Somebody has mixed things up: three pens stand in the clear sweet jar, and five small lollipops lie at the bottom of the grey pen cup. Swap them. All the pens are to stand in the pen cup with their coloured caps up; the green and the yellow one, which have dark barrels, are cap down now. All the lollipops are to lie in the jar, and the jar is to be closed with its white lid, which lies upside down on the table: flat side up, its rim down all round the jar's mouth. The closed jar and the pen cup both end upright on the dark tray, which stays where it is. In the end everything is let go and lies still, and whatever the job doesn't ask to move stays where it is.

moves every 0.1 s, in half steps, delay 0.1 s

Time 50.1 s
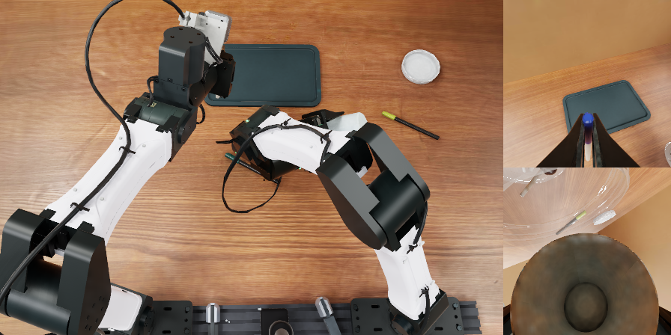C571 R545694338580538546469461587063 L481671366525551583595505469009

R531474500492498568490
R531482500489492576490
R531494497487488582490
R527504498485484584490
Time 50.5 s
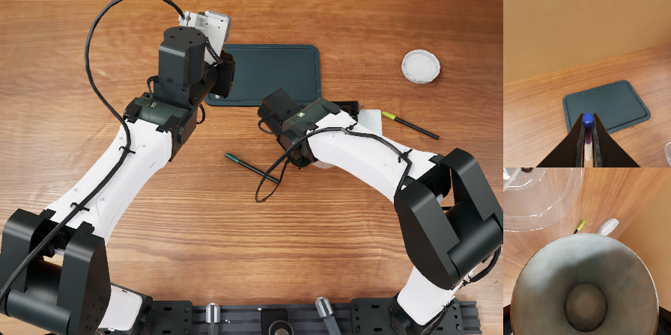C571 R550691340565560547486448585063 L481671366525551583595505469009

R506508511492484588490
R483506526498488591490
R448502561511498592490
R423496590521508596490
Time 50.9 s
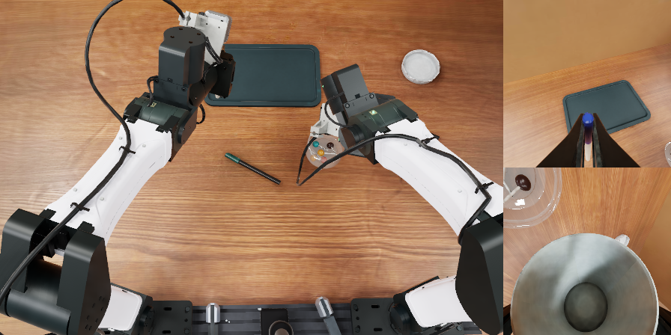C571 R556692343535581547509448585063 L481671366525551583595505469009

R408492603526516596490
R405488608529522596490
R412502590525528595490
R419518574519530592490
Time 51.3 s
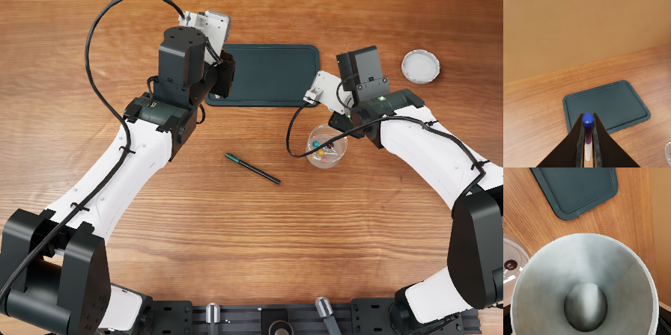C571 R546695357506583556540447575063 L481671366525551583595505469009

R410518569519528592490
R400516565518526593490
R397510565519524595490
R399502569522524595490
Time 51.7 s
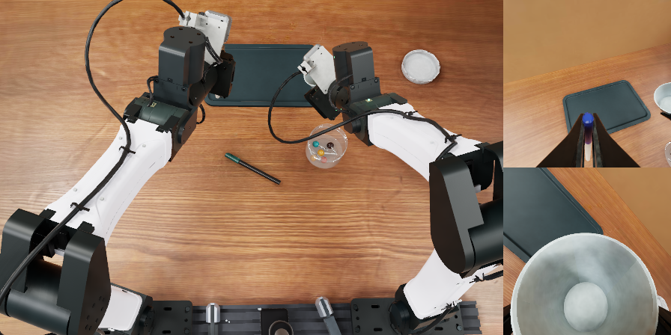C571 R534699371483569571572459557063 L481671366525551583595505469009

R416512557518522585490
R440526547512524573490
R461538531506518557490
R470538521503512542490
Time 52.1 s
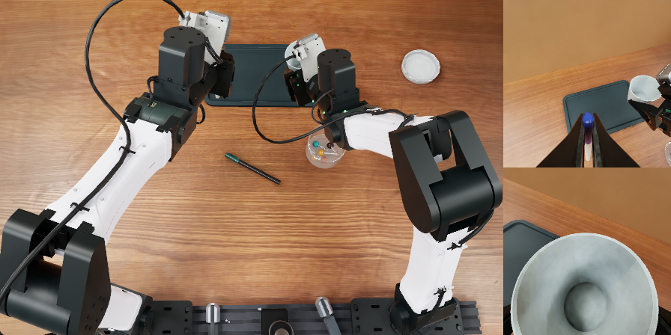C571 R524703382471548583590484541063 L481671366525551583595505469009

R477534509499504527490
R484530502497500514490
R487514502500498508490
R489502503503496506490
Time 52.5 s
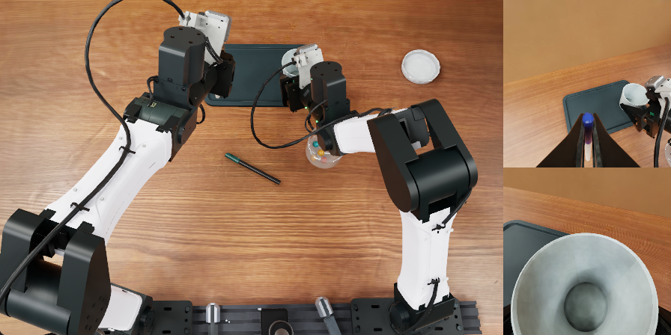C571 R522712383471547583593495536063 L481671366525551583595505469009

R490500502503494503490
R490500502501494501490
R490500502
R490498502501494501490
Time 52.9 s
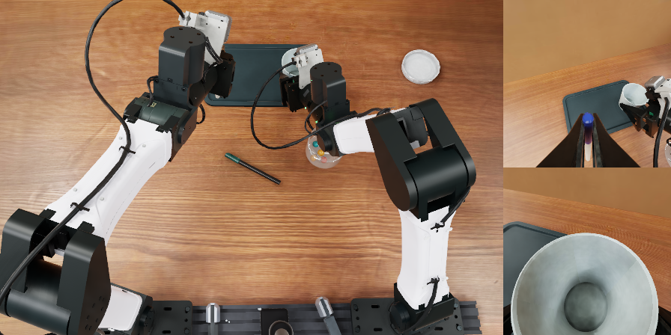C571 R522712383470546584593495536063 L481671366525551583595505469009

R490498502501494501490
R490498502501494501490
R490498502
R493498501
R493498501
R493498501
R493498501
R494498500
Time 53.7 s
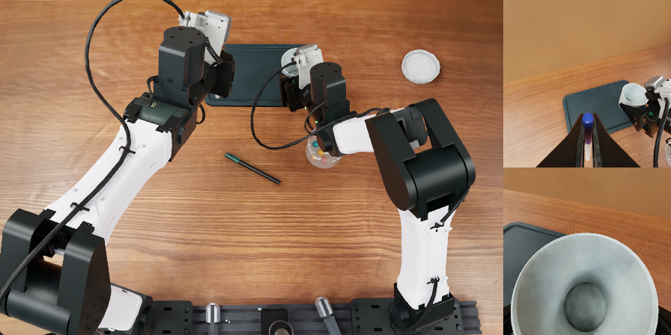C571 R522712383470546584593496536063 L481671366525551583595505469009

R496498501
hold
hold
hold
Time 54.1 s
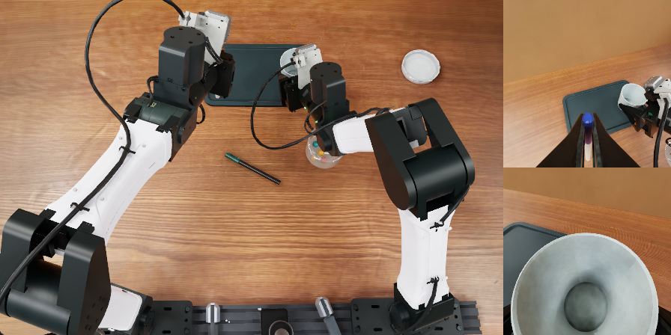C571 R521712383469546583593496537063 L481671366525551583595505469009

hold
R500498500500502500531 L506492503501508501492
R500498500500502500531 L511484503503514503492
R500498500501502501525 L528468511506524503492
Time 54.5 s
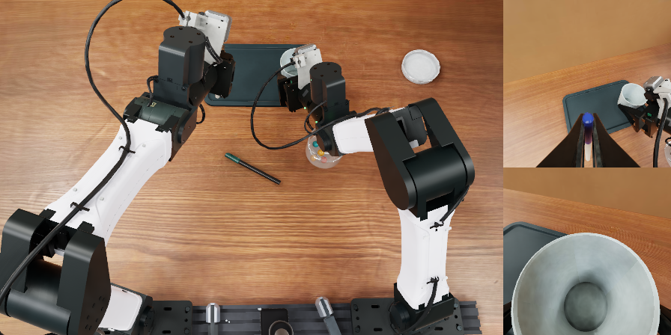C571 R521713383468546583593496538080 L481670367525551582595505468009

R501492504 L543458517507532501492
R503490503 L564458518506538500492
R503490503 L578462512506538500492
R504464499506502503500 L562476511504528499492
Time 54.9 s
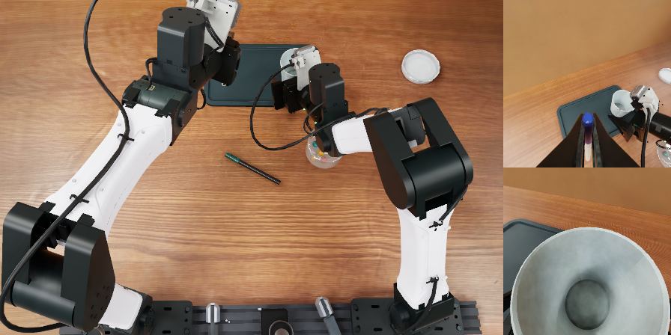C571 R521713383468547583592496538093 L486664370535549580590505457009

R507436493510502504500 L541488510501516499492
R517432466506502503500 L527498501499510499492
R526432442501502501500 L523500497500508500492
R546428427499500499500 L520498494501508499492
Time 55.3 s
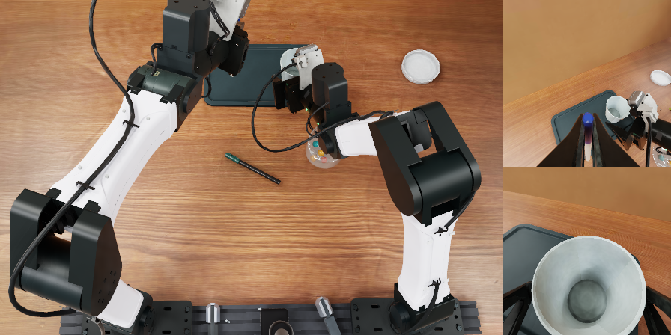C571 R522708380468545583593496538093 L490662373539548578588505453009

R563428422496498496500 L520498494501508499492
R566408441496492493460 L520498494501508499492
R566390467497486489460 L520498494501506499492
R571416480488478477462 L517498494
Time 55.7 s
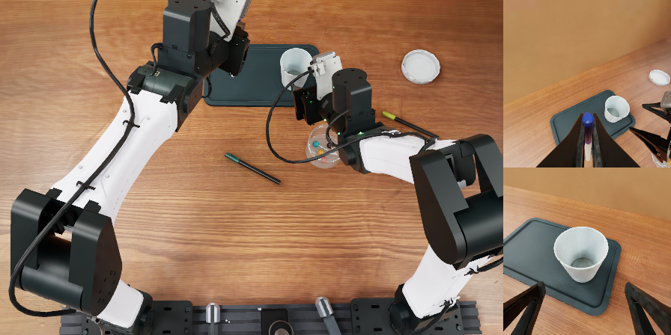C571 R530699368469553579592495539063 L491662373540548578587505452009

R572442487480468469480 L511498497
R578474495471460463491 L504498499
R583496498464454462500 L501500501
R591498502463452455500
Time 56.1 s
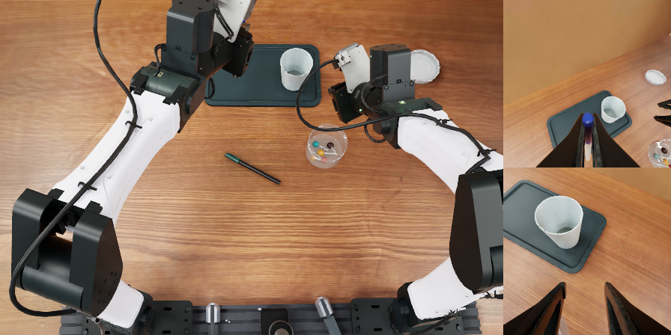C571 R544696363471575559585492552034 L493662372542548577587504450009

R600508503461450451500
R605506502461448448500
R610500505461446448500
R605508505461446448500
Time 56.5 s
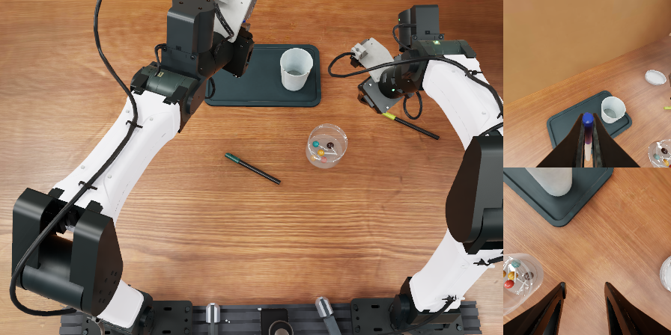C571 R558698361480595525569496572034 L493662372542548577587504450009

R598518503463446449500
R581532501470456456500
R569538498474466463500
R552546495483478475500
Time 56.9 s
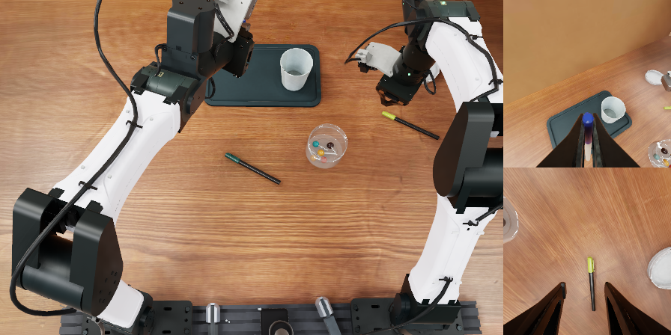C571 R569702361498600501548500587034 L493662372542548577587504450009

R540552491490488485500
R530536490494494492500
R524524484493498493500
R520516483493500496500
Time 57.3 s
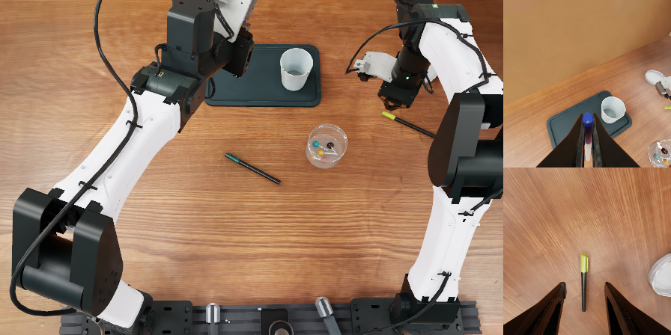C571 R572708362504600497542501591034 L493662372542548577587504450009

R518516484493500496500
R517516486493502496500
R517516486494502497500
R514512486494502497500
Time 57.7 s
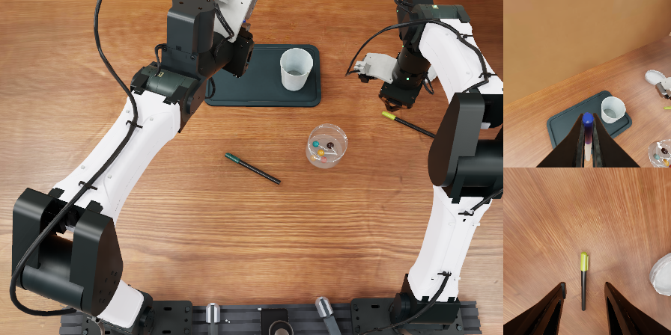C571 R572708361505600496542501591034 L493662372542548577587504450009

R510508493
R503502497
hold
hold
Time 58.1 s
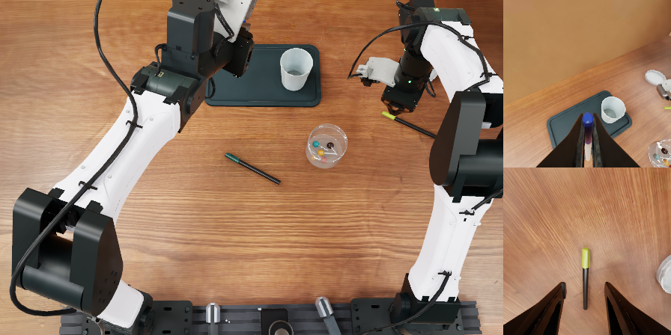C571 R574710360506600495542502591034 L493662372542548577587504450009

hold
R499508499500498503500 L507502510499496501492
R496518499500498506500 L516504518499494501492
R493536499501498507500 L546502534499494501492
R493548499500500508500 L567500546500492500492
R493552496499502507500 L592500557499492499492
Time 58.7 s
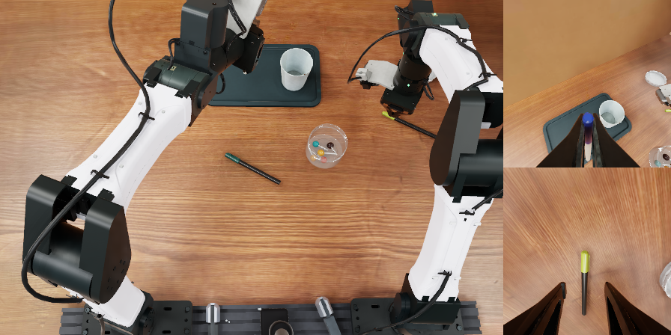C571 R574713360506600495541501591034 L499663376542548577586506449009

R493552496499502507500 L602504561497492497492
R499536499499502504500 L590510557497490497492
R504524499500502500500 L574514550497490497492
R504512501 L541542532496488499492
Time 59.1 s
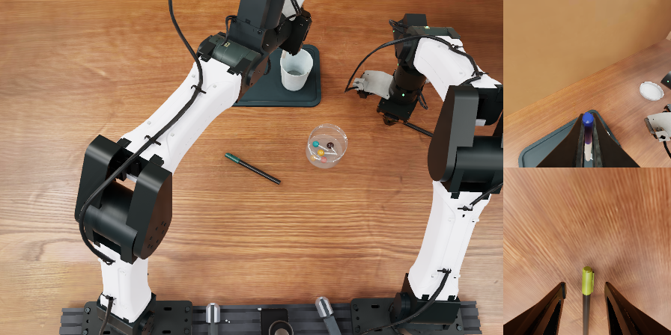C571 R575721359506600494542503591034 L520665386543548577585506448009

R503506500 L520568520496490499492
R500504500 L500586506496490499492
L489604492493492501492
L480616483489494503492
